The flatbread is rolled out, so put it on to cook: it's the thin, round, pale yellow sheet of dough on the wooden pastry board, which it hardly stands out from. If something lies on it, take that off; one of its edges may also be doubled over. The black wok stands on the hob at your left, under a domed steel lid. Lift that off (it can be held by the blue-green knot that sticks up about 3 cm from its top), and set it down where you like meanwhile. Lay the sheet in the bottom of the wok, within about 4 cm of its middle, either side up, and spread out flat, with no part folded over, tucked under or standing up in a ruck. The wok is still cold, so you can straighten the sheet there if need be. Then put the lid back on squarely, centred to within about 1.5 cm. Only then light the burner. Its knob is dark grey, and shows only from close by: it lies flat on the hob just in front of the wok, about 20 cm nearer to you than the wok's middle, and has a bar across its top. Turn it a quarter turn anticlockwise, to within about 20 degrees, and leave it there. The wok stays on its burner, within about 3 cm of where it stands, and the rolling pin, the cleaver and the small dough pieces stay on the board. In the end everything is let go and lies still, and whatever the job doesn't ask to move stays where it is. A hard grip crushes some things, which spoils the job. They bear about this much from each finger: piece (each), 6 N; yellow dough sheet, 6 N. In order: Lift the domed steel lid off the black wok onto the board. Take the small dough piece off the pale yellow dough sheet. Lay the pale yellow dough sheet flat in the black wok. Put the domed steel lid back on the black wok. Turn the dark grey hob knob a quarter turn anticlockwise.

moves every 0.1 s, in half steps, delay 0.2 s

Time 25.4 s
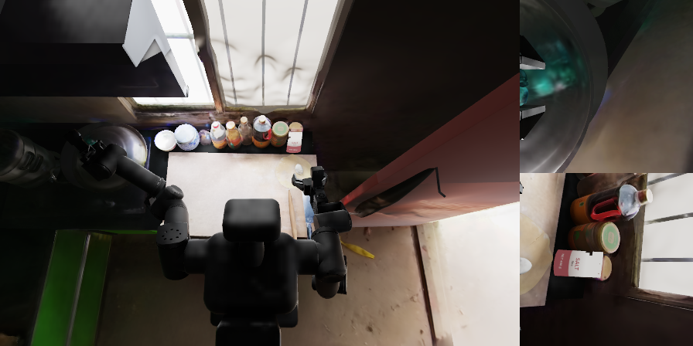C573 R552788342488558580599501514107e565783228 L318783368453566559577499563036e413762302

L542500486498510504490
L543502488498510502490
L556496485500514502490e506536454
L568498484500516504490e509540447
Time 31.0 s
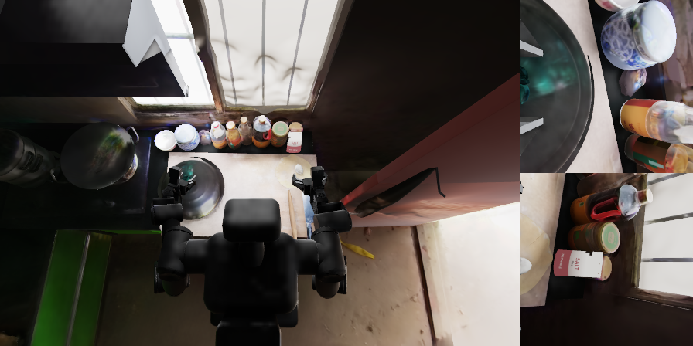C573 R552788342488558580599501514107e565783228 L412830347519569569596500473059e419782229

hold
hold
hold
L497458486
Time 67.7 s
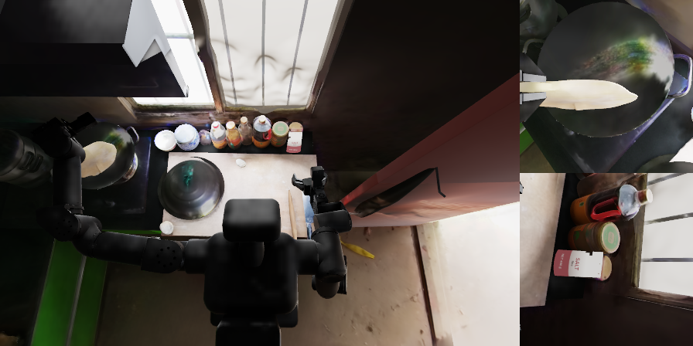C573 R552788342488558580599501514107e565783228 L318758351479597506569520430010e365711271

L490490503
L494492503
L498492504
L500494504
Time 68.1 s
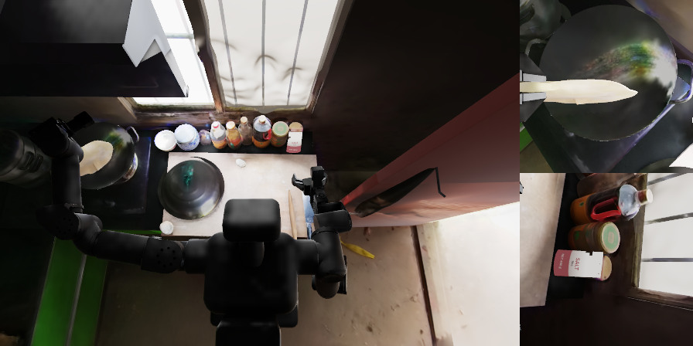C573 R552788342488558580599501514107e565783228 L317757351479597507570520432010e365711272

L500494504
L500494504
L500494502
hold
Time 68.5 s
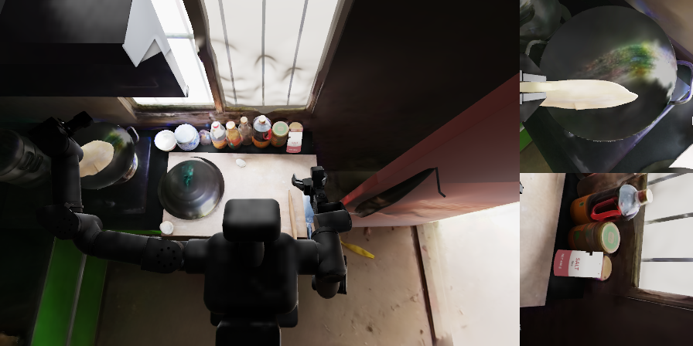C573 R552788342488558580599501514107e565783228 L316757351479597507570520432010e365711272

hold
hold
hold
hold
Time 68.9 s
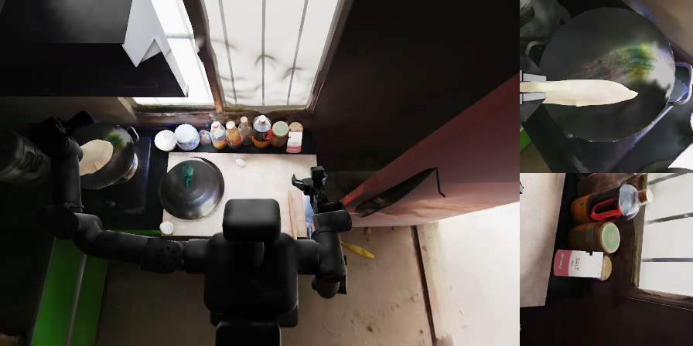C573 R552788342488558580599501514107e565783228 L316757352479597508570521432010e365711272

hold
hold
hold
hold
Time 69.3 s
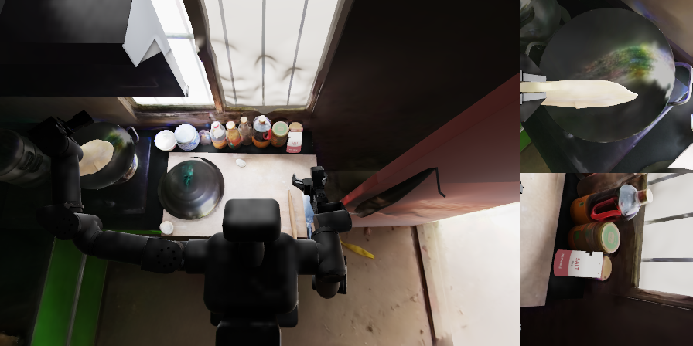C573 R552788342488558580599501514107e565783228 L316757352478597508570521432010e365711272

hold
hold
hold
hold
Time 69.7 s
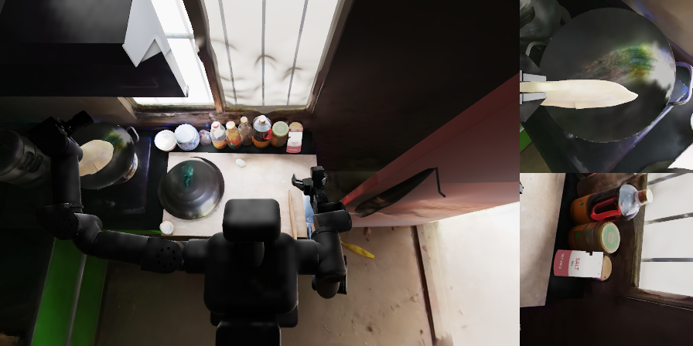C573 R552788342488558580599501514107e565783228 L316757352478597508570521432010e365711272

hold
hold
hold
hold
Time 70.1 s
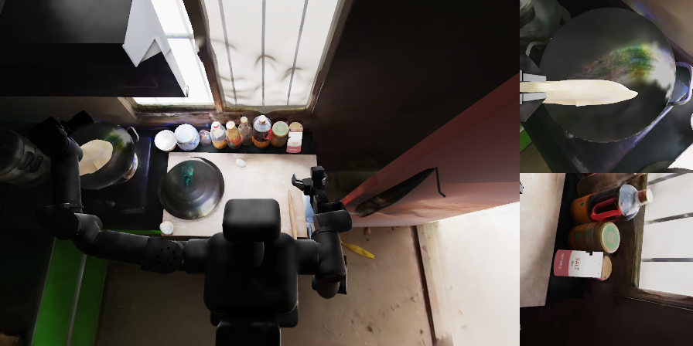C573 R552788342488558580599501514107e565783228 L316757352478597508570521432010e365711272

hold
hold
hold
hold
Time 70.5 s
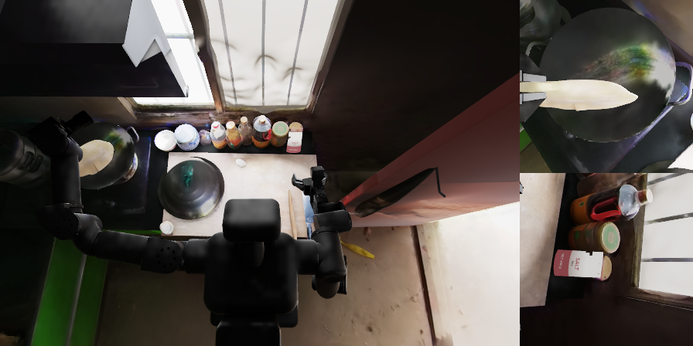C573 R552788342488558580599501514107e565783228 L316757352478597508570521432010e365711272

hold
hold
hold
hold
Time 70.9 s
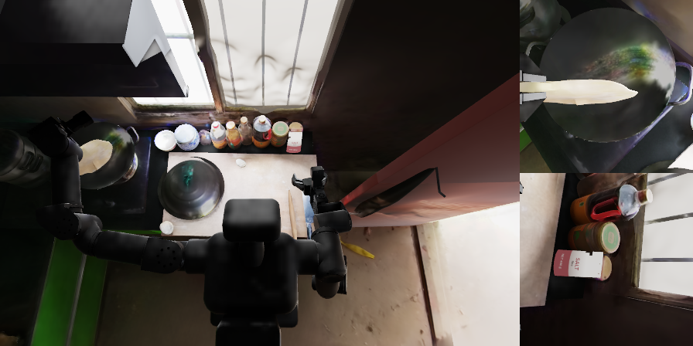C573 R552788342488558580599501514107e565783228 L316757352478597508570521432010e365711272

hold
hold
hold
hold
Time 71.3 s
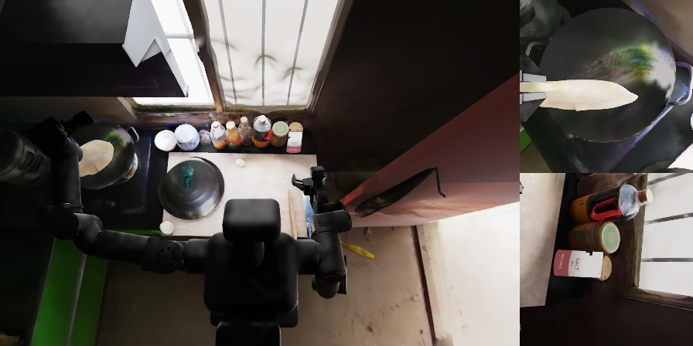C573 R552788342488558580599501514107e565783228 L316757352478597508570521432010e365711272

hold
hold
hold
hold
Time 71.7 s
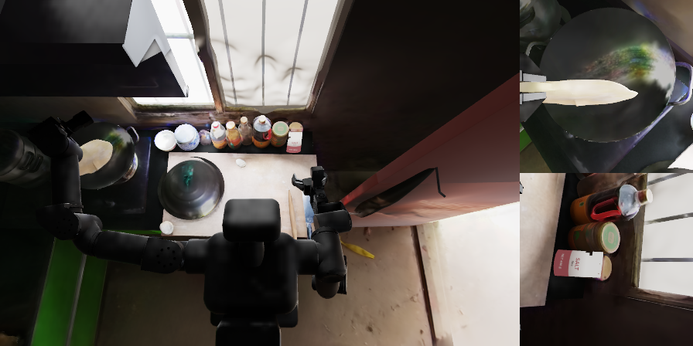C573 R552788342488558580599501514107e565783228 L316757352478597508570521432010e365711272

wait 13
L500530502502502498500
L502560502505502494500
L500564496
L505564490502502496500
L513570487505502492500
L510560483
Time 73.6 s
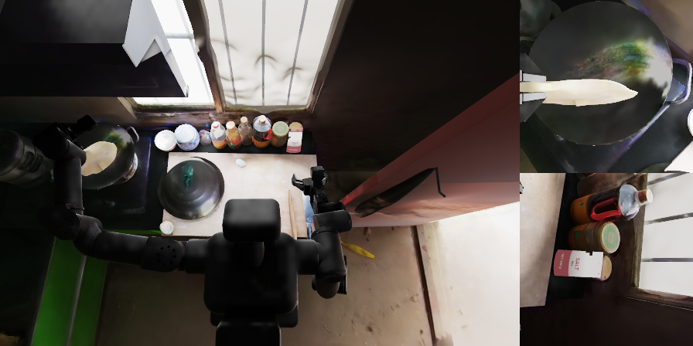C573 R552788342488558580599501514107e565783228 L317766353481597512570522432010e364713270

L523546472
L542540462496500498500
L538534461
L536532461496500496500
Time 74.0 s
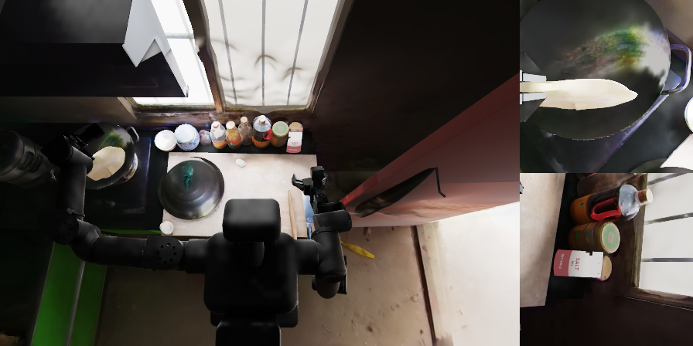C573 R552788342488558580599501514107e565783228 L321776349484598514570521432010e363714265

L544536456
L536532461
L533542465494500497500
L535552465494500495500
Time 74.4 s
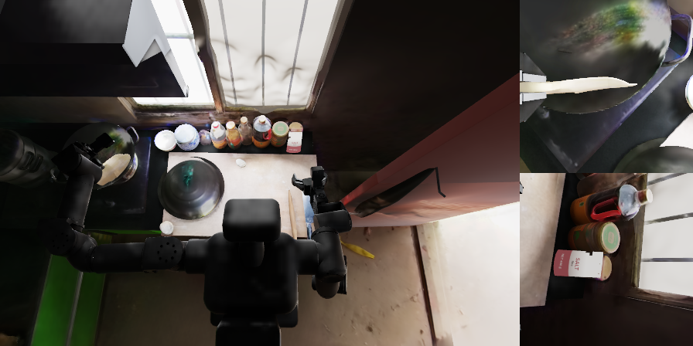C573 R552788342488558580599501514107e565783228 L329782342486598512570519431010e362713257

L531548469494500495500
L512556481
L503570492
L503560494
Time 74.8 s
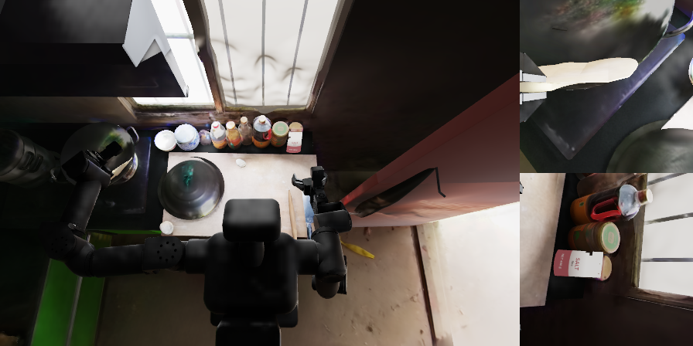C573 R552788342488558580599501514107e565783228 L335791337488599511571516431010e362714254

L489552507
L474556522
L474550520
L474550522
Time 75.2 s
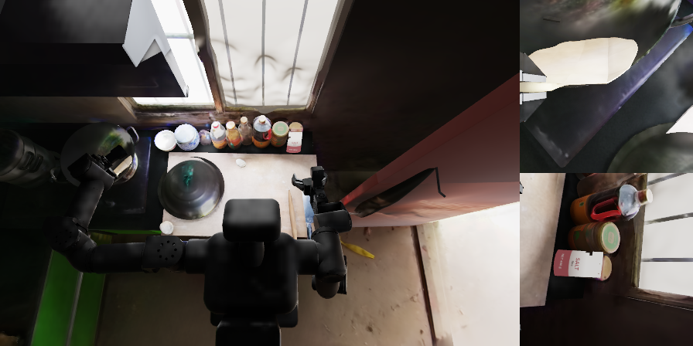C573 R552788342488558580599501514107e565783228 L333802338489599511571516431010e362716258

L467554527
L472548521
L472550519500500504500
L474554522504500504500
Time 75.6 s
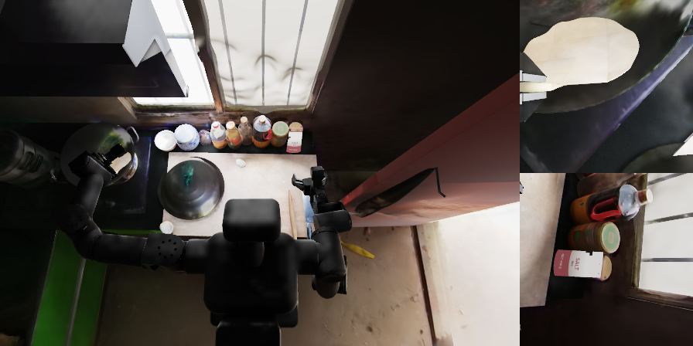C573 R552788342488558580599501514107e565783228 L327811344489599510571515431010e364719268

L478552516502500504500e519540536
L487532505e512530519
L492530503500500502500
L485528509502500504500
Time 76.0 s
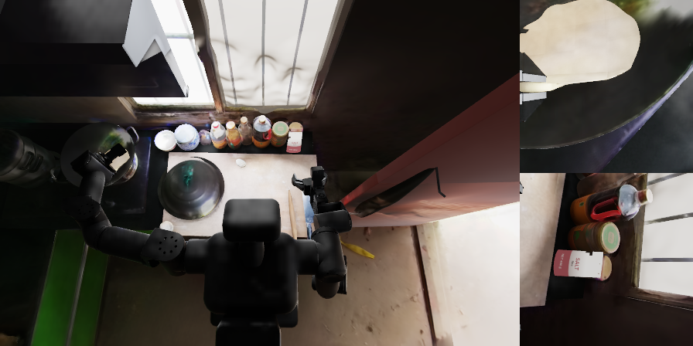C573 R552788342488558580599501514107e565783228 L322820348486598513570519431010e367724276

L489526511504500504500
L493522509
L493518507502500502500
L495514508
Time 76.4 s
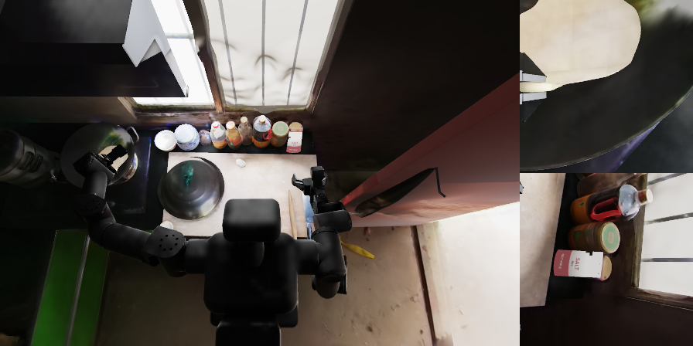C573 R552788342488558580599501514107e565783228 L319824350483597515569522431010e369728279

L497512506502498502500
L497512506
L498512504
L498512504502500502500
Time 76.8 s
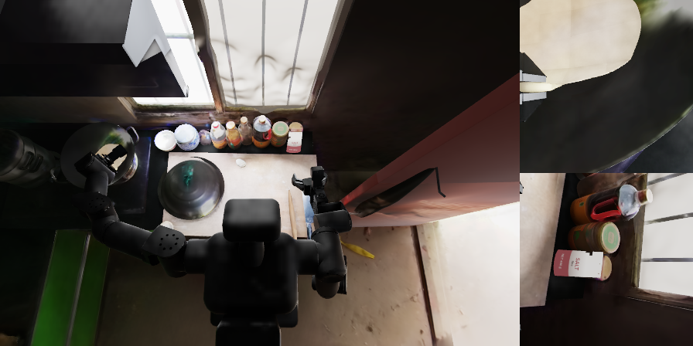C573 R552788342488558580599501514107e565783228 L318826351481597516569525432010e371730281

L498510504
L502506500
L502504500
L502504500
